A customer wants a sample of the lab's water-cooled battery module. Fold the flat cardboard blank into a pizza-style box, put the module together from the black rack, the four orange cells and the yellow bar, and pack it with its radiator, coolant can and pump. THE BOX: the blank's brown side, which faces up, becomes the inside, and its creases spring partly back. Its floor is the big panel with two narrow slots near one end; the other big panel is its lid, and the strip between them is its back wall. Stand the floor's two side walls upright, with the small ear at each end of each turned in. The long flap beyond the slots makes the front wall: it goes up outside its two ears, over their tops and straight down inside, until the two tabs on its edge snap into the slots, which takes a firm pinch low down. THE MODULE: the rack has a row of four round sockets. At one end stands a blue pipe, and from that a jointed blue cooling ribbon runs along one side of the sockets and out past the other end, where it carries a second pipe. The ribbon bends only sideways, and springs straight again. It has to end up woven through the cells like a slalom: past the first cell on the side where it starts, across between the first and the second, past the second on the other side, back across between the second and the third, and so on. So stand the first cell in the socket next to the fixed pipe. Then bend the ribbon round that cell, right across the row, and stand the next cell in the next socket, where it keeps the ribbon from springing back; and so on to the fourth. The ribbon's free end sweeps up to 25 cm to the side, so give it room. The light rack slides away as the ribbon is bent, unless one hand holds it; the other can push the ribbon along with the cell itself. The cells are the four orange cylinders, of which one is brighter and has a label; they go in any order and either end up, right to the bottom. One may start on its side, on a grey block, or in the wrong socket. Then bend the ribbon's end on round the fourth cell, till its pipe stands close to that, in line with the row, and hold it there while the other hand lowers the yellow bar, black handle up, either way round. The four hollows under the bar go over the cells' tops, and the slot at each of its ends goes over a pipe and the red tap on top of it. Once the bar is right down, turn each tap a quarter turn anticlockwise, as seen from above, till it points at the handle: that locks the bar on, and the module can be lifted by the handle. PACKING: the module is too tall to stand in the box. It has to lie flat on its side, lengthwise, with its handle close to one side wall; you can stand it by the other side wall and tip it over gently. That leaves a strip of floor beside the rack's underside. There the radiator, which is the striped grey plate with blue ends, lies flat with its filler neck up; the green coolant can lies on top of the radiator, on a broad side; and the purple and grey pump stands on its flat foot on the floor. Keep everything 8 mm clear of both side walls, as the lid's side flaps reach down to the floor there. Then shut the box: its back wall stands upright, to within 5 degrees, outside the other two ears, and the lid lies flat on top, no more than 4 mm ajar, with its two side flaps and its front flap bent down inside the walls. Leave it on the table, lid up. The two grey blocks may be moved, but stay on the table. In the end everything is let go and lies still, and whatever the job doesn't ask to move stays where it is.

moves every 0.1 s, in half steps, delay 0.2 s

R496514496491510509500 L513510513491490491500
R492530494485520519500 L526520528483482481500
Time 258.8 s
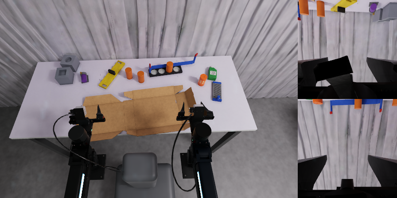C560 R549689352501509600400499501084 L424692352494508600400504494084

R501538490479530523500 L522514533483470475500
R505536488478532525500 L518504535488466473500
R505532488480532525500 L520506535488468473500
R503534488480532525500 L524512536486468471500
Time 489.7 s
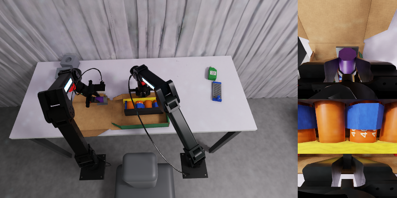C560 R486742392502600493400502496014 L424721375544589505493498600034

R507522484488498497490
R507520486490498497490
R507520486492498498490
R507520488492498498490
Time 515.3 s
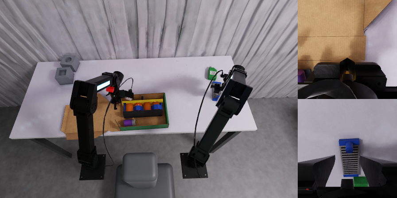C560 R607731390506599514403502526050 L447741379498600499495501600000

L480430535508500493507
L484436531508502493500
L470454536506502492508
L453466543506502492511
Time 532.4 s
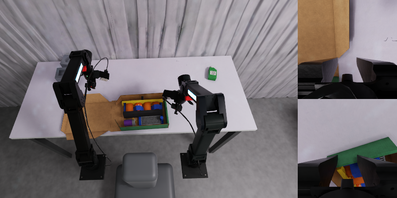C560 R535726370482597516461508408041 L413718398501600503494497600040

R540498536504526504500
R549498543506530504500
R542500537506526504500
R542500539504526504506
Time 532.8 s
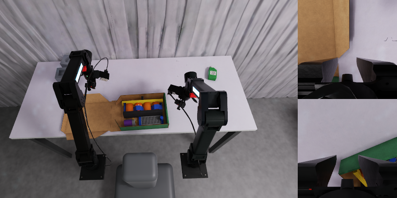C560 R542726377482596521447509416044 L413718398501600503494497600040

R547498545504530504506
R540498536504526502500
R542500537504528502500
R549500543504530504500
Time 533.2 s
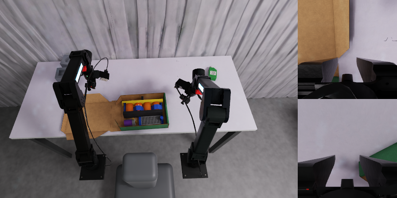C560 R551726384484595526433509426050 L413718398501600503494497600040

R544500537504526502500
R544498537506528502507
R549500545506532504507
R544500539504526502500
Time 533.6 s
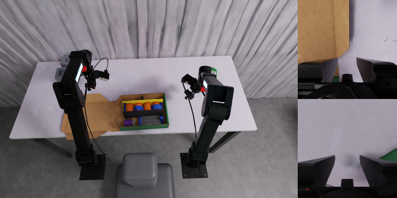C560 R560726392487594531420509440053 L413718398501600503494497600040

R546500537504528502500
R549500543504532504500
R544502535504526502500
R548502535504528502506
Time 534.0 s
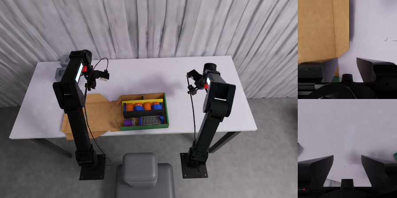C560 R567726399490593535412508453056 L413718398501600503494497600040

R553500543504532504506
R546500535504526502500
R546502533502528502500
R551502543504532502500
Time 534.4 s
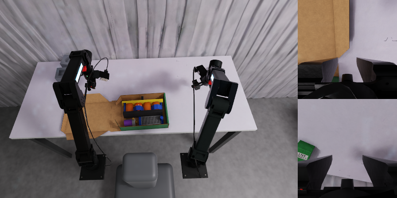C560 R576725406494592539405507470062 L413718398501600503494497600040

R544504533502528502500
R548504533502530502506
R554502541504532504506
R546504531502528502500
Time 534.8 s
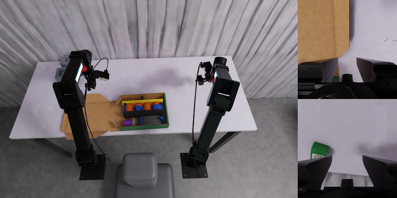C560 R585725414500591542401505488064 L413718398501600503494497600040

R544504529502528502500
R542504533502526504500
R546506531502526502500
R531506516500518502500
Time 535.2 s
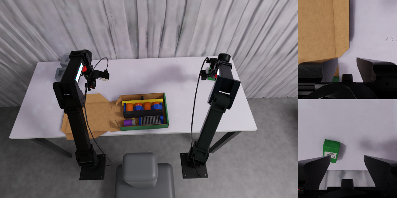C560 R593725420504590544400503503067 L413718398501600503494497600040

R523506513500516500507
R523506517500516500507
R525506516500516500500
R521508511500514500500
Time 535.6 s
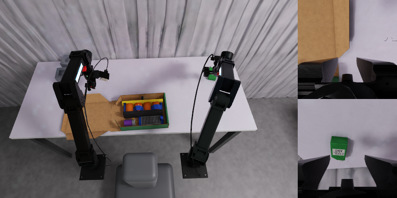C560 R598724424507589544401501514072 L413718398501600503494497600040

R519506509500512500500
R519506511500510500500
R519506509500510500500
R518508507500510500500
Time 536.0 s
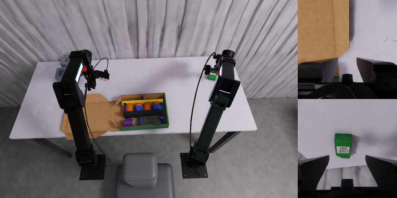C560 R601724427509589544402500520074 L413718398501600503494497600040

R516508507498510498500
R512508505498508498500
R508508500
R504508500
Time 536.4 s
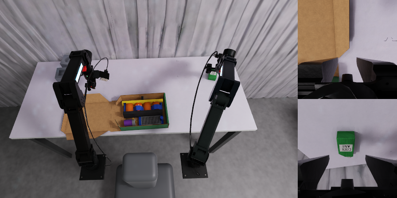C560 R603724429510589544403499524074 L413718398501600503494497600040

R504506502
R506506502
R504506502
R504508500
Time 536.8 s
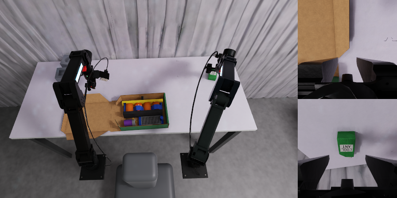C560 R603724429511589544403499525074 L413718398501600503494497600040

R504508500
R504508500
R504508500
R504508500
R504508500
R504508500
R504506502
R504506502
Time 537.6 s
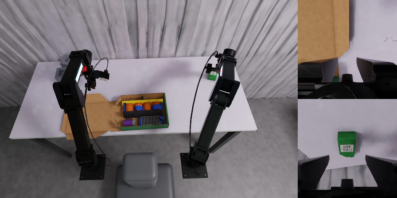C560 R604725428511589544403500525074 L413718398501600503494497600040

R502506502
R502504502
R504504502
R504504502
R504504502
R504504502
R504504502
R502502504
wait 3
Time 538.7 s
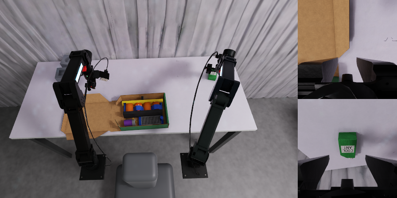C560 R604725428512589543403500526074 L413718398501600503494497600040

hold
R502526508
R503554514
R503570516
R503568518
R505550520
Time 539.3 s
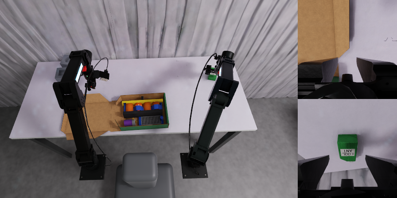C560 R604732430512590543403500526074 L413718398501600503494497600040

R505538518
R505526514502498500460
R503518512502498500460
R502510506500500500460
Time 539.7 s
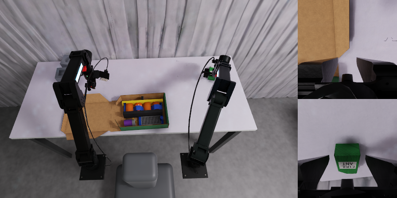C560 R605743434512589543403500526060 L413718398501600503494497600040

R500506502500500500460
R498506498500500500460
R498506498500498500460
R498506498
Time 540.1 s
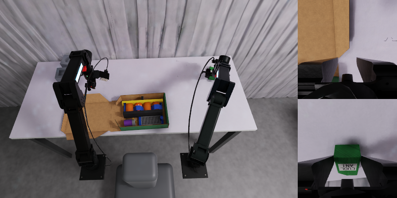C560 R605743435512589544403500526052 L413718398501600503494497600040

R500506498
R500504498
R500502498
R498478496
R498456492
R497426486
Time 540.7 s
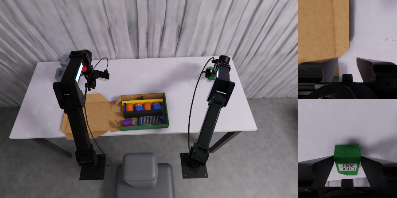C560 R605743434512589544403500526052 L413718398501600503494497600040

R497402488
R478414475502488498490
R460440462500478500490
R443464456500468500490
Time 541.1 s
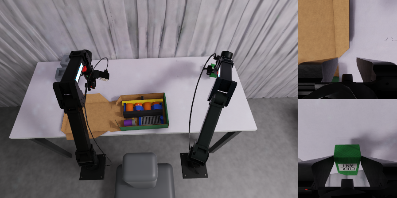C560 R604731432512589543403501525052 L413718398501600503494497600040

R436472460504464500490
R448472471506470498490
R450472473506470498490
R446474467506468498490
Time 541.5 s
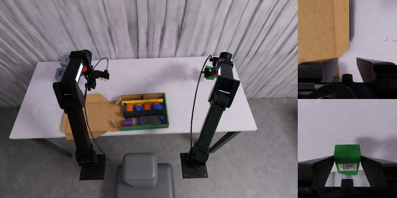C560 R594726422504591542400500508052 L413718398501600503494497600040

R446478469506470500490
R444480467506470500490
R442480462506468500490
R442482464506468500490
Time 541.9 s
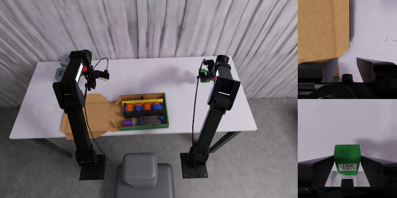C560 R584724413496590543401500489052 L413718398501600503494497600040

R440482466506468500490
R438486462506468500490
R438486462506470500490
R438486462506470502490
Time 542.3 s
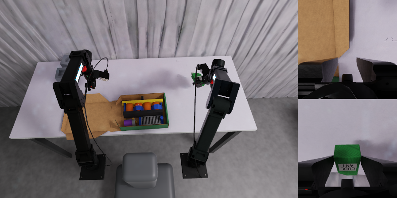C560 R575723406489590541404501473052 L413718398501600503494497600040

R436486460506468502490
R438488460506468502490
R436488458506468502490
R434488458506468502490
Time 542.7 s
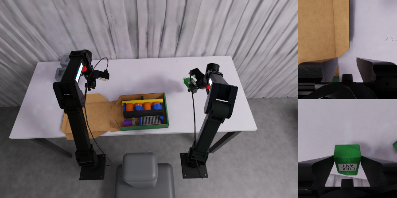C560 R564723397482590539410501456052 L413718398501600503494497600040

R436488460506470502490
R436488458504470504490
R435488456504468504490
R437490454504470504490
